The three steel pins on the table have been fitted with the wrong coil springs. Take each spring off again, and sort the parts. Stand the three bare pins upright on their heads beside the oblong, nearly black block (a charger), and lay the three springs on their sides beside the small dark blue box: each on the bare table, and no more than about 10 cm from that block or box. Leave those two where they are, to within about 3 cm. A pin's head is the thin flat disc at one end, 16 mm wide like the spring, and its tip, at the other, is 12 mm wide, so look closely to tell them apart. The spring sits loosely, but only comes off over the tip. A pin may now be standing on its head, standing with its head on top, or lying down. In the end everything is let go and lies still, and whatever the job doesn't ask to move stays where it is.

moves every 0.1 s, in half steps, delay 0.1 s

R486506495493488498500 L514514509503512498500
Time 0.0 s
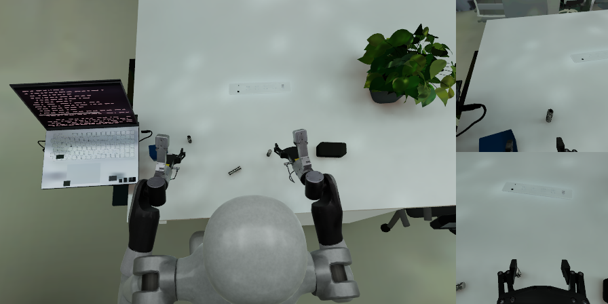C571 R558785361481559579597501523070e595775240 L445788353506562578600502492069e421770231

R475510489488476494500 L527528517506522495500
R471508491486472491500 L525544524509528499500
R471510491483470490500 L525548531510532500500e440462519
R470508492486468491494e574450565 L516544533507530500475
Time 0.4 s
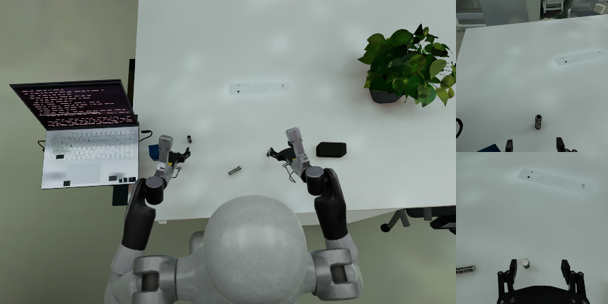C571 R552788358470567568592501539070e601771246 L452793358522556580597499475069e414767232

R472510493486468488494e581436570 L513536535507526500475
R477512492487470485489 L505520521504514502484
R476508495487470485492 L499508506
R472510493487468485489e542428578
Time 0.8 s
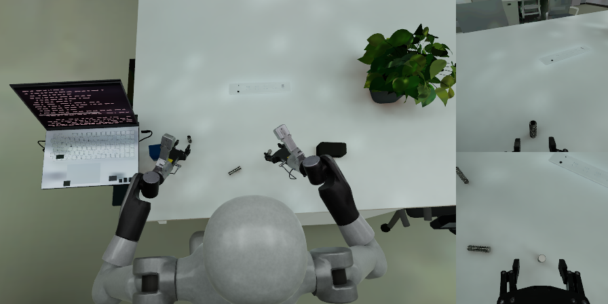C571 R544791354461576551580501560060e614760259 L454798363533553578592500461045e408763237

R478508497488468484493
R475506496489468485489
R473504497491470484492
R472506496491470481495
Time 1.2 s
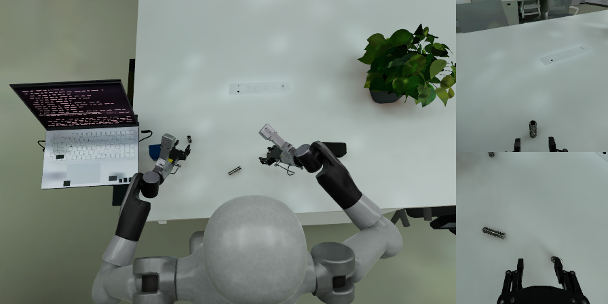C571 R536794351459586530561502579045e619746276 L454799363533553578592500460045e408762237

R473506497491468481500
R473504497494468482500
R468502496495470484500
R464504494495468484500
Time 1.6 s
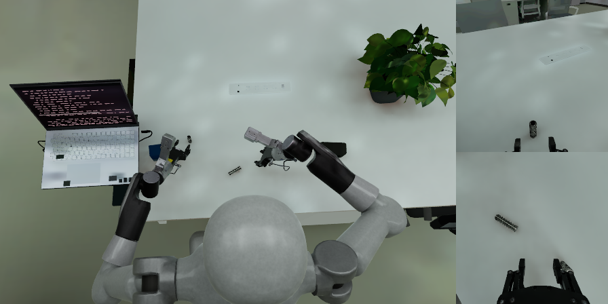C571 R532797348464592517544501590045e616737288 L454799363533553578592500460045e408762237

R465506496497468482500e461440566
R465506496496468481500e454438563
R468504496497468480500
R465506496499468481500
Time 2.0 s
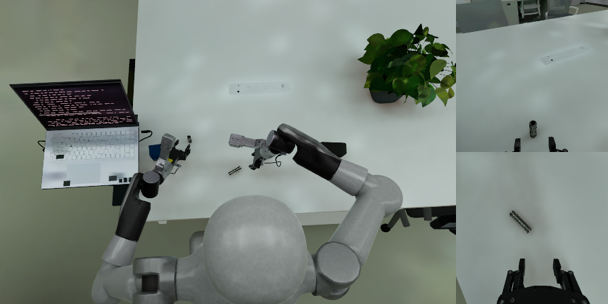C571 R525799346474596505522501598045e608727300 L454799363533553578592500460045e408762237

R464508492499466481500
R464508492501466482500
R465508493503468480500
R466510490503468480500
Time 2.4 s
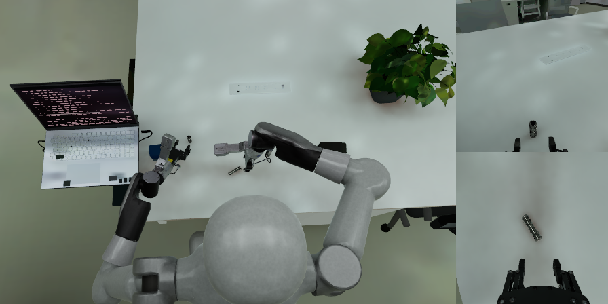C571 R518801344487599499498500600045e595719309 L454799363533553578592500460045e408762237

R466510490503468480500e424458528
R466510490503468480500e420458523
R466508495506468481500
R478504497505480489500
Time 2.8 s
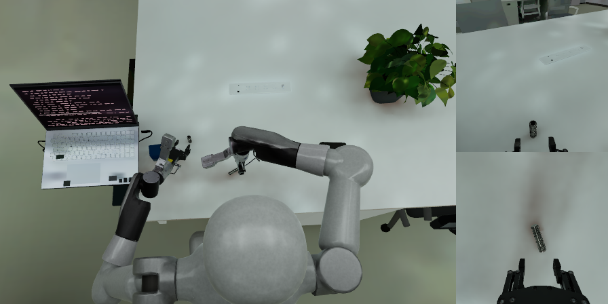C571 R511804341501600500476500597045e581712315 L454799363533553578592500460045e408762237

R482504496506482491500
R485506496505480489500
R479506491505482489500
R486504498504488492500e464482502
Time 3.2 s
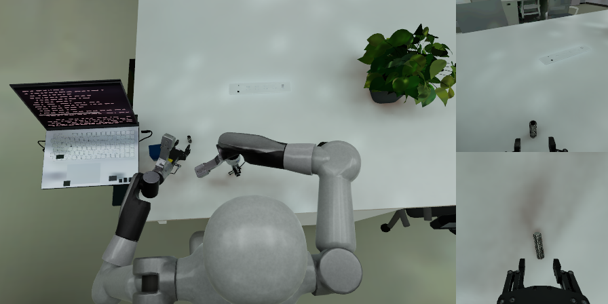C571 R507805340509600504461499592045e571709316 L454799363533553578592500460045e408762237

R490504497502490493500e468480501
R490502503505488494500
R486502498504488495500
R488504497502488493500
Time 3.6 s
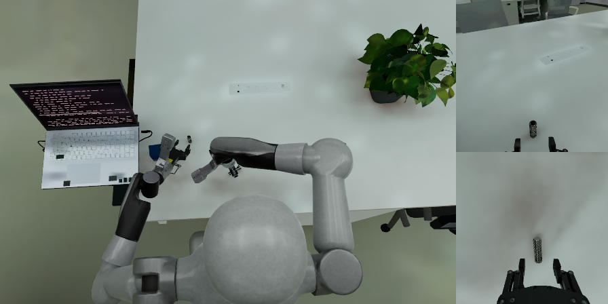C571 R505806339512599507455500589045e565707316 L454799363533553578592500460045e408762237

R492504499502490493500
R494500499502494496500
hold
hold
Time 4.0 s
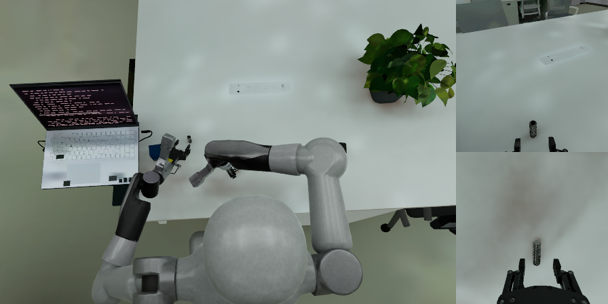C571 R503807339515599509450500587045e562706316 L454799363533553578592500460045e408762237

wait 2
R501506502
R501512502
R502514499
R500514497
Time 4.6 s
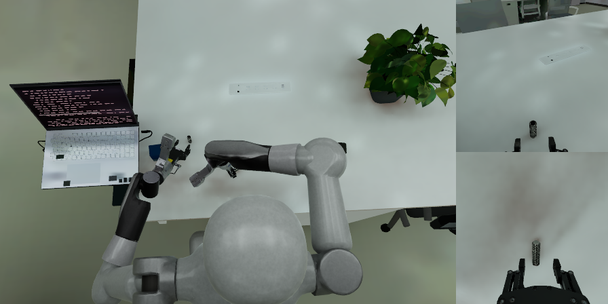C571 R503808339515598509450500586045e561707316 L454799363533553578592500460045e408762237

R500516497
R500514497
R502514499
R502516499
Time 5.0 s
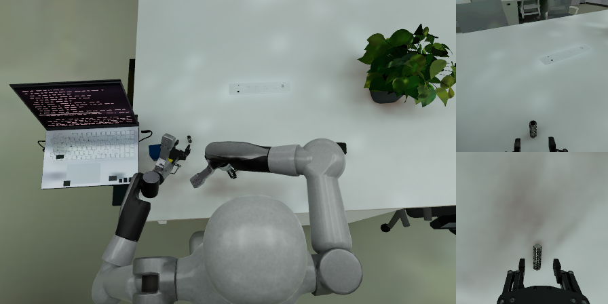C571 R504810339515598509450500586045e561708316 L454799363533553578592500460045e408762237

R502514499
R500514497
R502516499
R500514497
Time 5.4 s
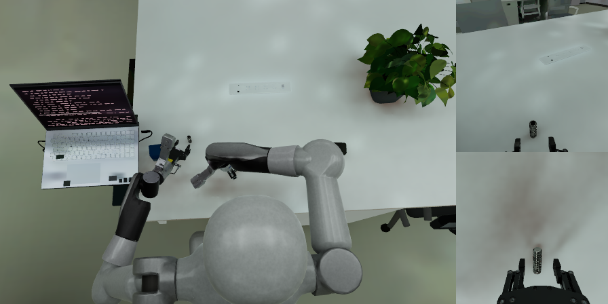C571 R504813339515598509450500586045e561710316 L454799363533553578592500460045e408762237

R502514499
R500516500
R502514499
R500514497
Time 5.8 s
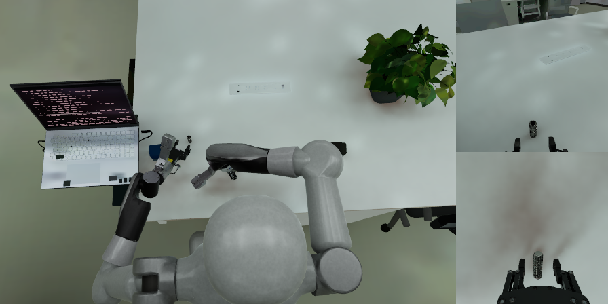C571 R504816339515598509450500586045e561712316 L454799363533553578592500460045e408762237

R499516498
R500512497
R500512497
R500514500
